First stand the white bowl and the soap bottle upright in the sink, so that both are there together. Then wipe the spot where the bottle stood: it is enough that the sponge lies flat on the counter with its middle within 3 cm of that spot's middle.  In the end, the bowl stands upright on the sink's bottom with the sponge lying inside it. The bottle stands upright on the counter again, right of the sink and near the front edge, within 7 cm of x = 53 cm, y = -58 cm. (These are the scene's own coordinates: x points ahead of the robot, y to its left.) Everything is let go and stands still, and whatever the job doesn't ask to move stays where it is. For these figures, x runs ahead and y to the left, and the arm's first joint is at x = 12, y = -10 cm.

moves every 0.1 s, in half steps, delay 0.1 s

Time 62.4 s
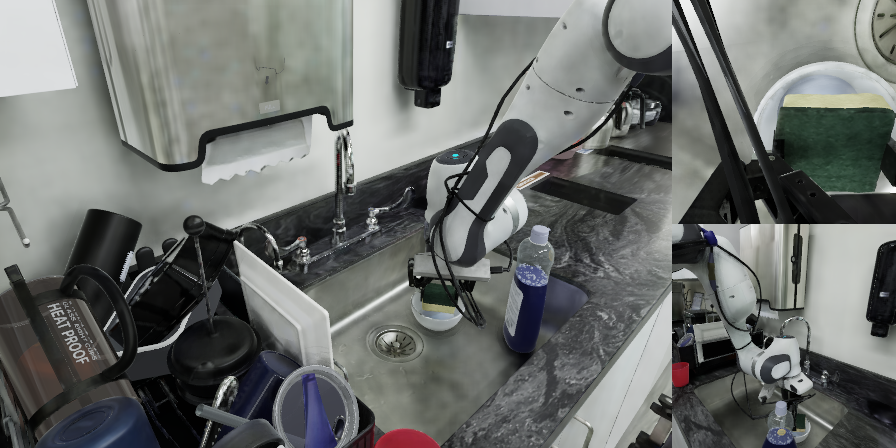C527 R552654446503599514402500518067e590506368

R498490504508500498490
R500492500
R502494496
R502496494
R506496494
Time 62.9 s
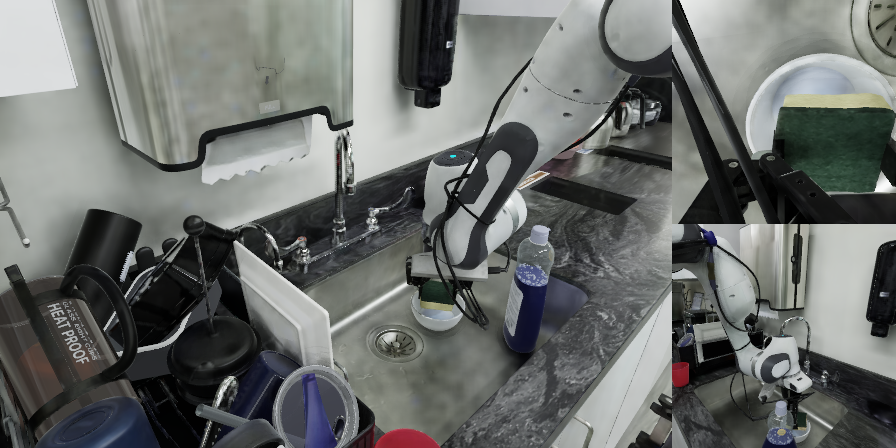C527 R551653447503598517402500518067e589506367

R506496496
R506494498
R502494498
R500492498
R500494498
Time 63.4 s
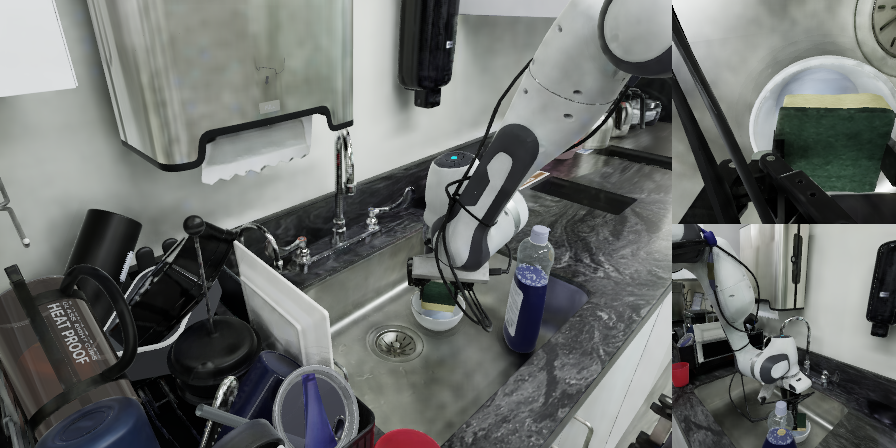C527 R552653447504598518402501518067e589506367

R500494496
R500498496
hold
hold
hold
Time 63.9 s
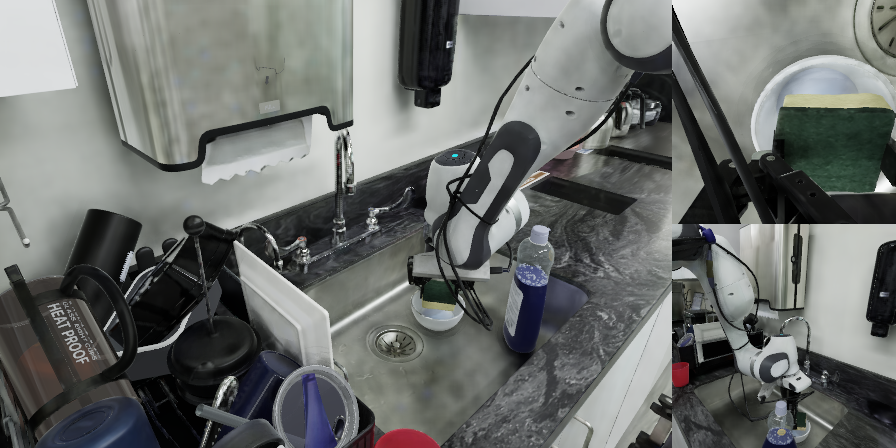C527 R552653446504598518402500518067e589505367

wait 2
R498512500
R498522500
R500530500
R500530502
R498532504
R496532506
R494532510
R493534512
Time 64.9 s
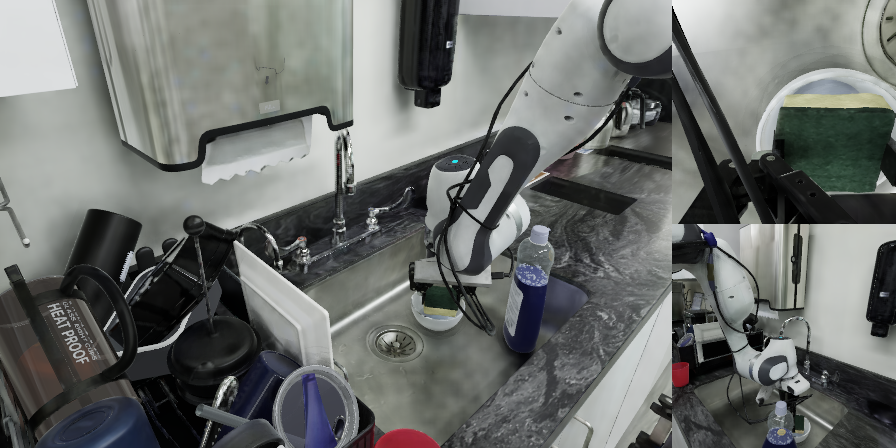C527 R553655445504599516402501518067e588507367

R493534514
R491530514
R491528516
R491528516
R491528516
R491528516
R491528516
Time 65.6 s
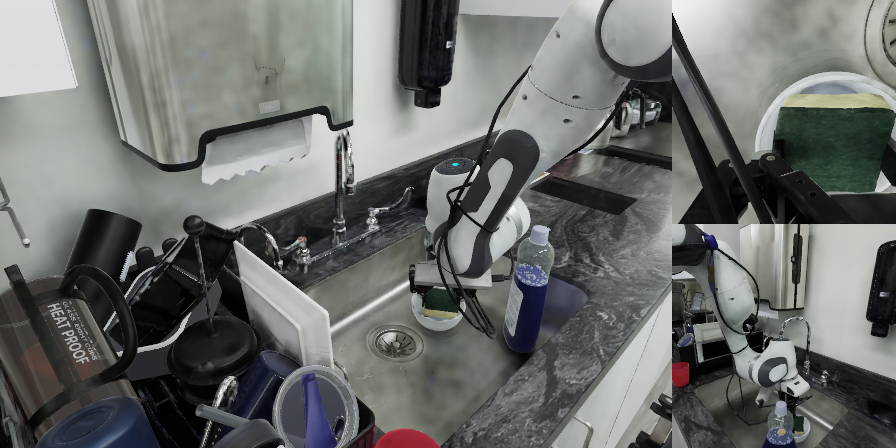C527 R553656444504599516402502518067e588508368

R493528514
R494524510
R496516508
R498504506
R500494506
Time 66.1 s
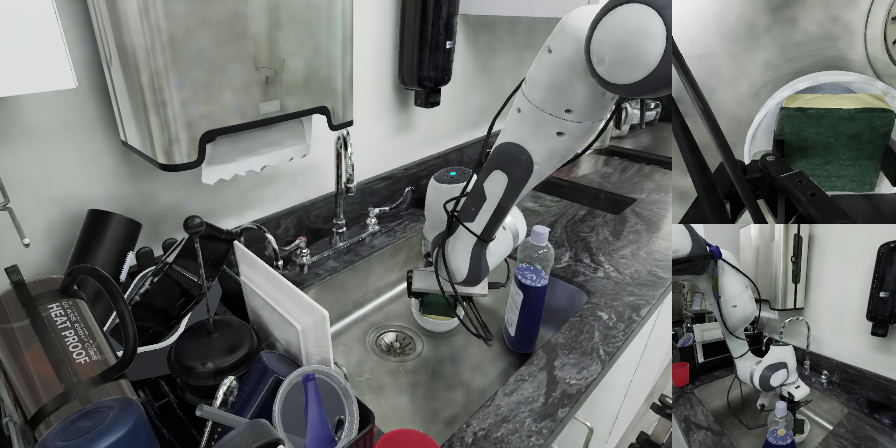C527 R552661446504598517402501518067e587511369

R502492504
R502492502
R504492500
R504494500
R504494498
R502494498
R502494498
R502494498
R502494498
R502496496
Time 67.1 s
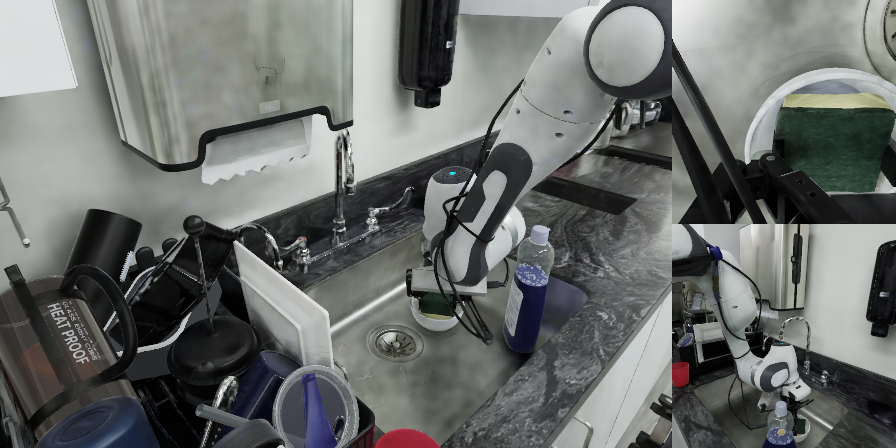C527 R552660447503598518402500518067e587512369

R502496496
R502498494
R502498494
R504500494
R502500494
R502500494
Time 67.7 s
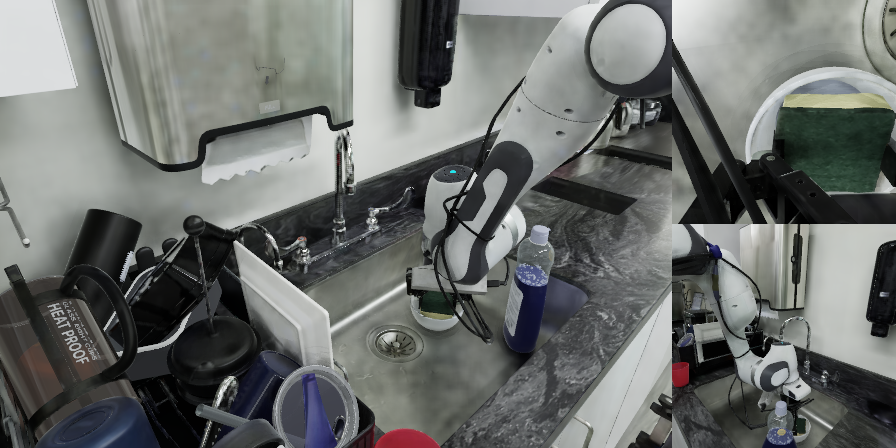C527 R552660447503598518402500518067e587511369

hold
hold
hold
hold
hold
R498502500498500500514
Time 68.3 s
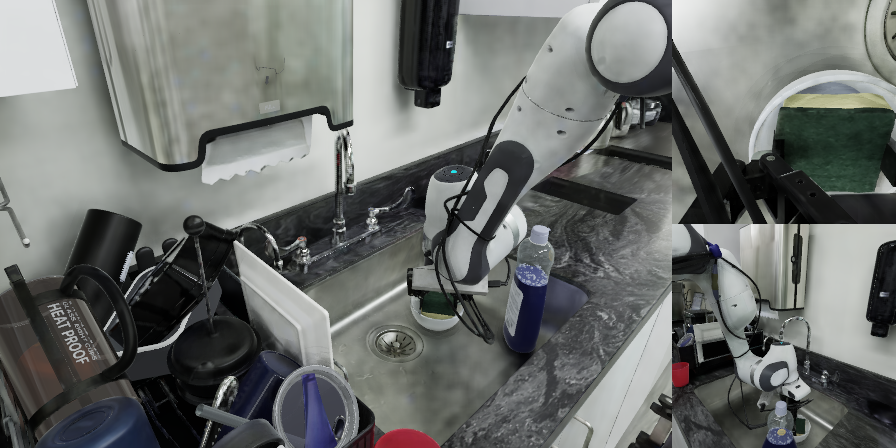C527 R552660446504598517402500518067e587511369

R498502500498500500509
R498502500498500500510
hold
hold
hold
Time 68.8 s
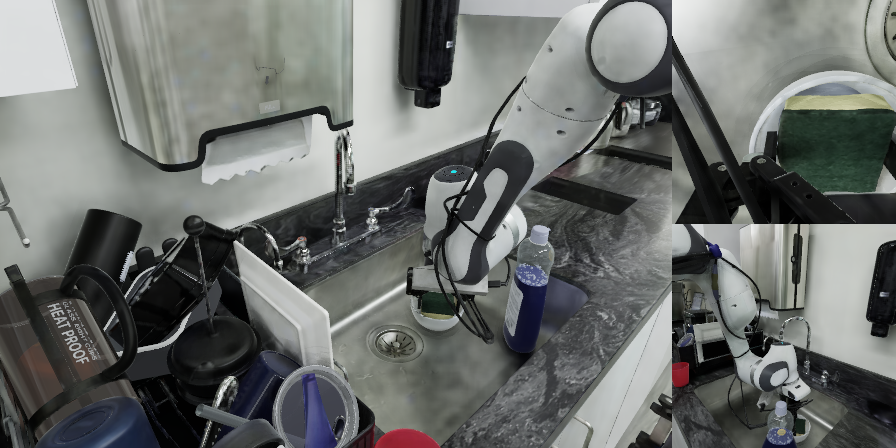C527 R552660446504598517402501519077e587511369

hold
hold
R500500504
R500500504
hold
